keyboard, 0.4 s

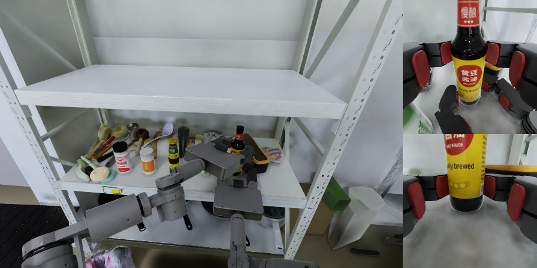R 178 586 727, 16 1 99, 99 1 -16, 46. L 178 480 726, 60 25 76, 78 5 -63, 45. Base. Camera 625, 1 50 87, 100 -1 0

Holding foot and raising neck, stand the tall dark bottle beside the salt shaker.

R> a2 f2 w1 z7 L> d2 r2 s1 i1
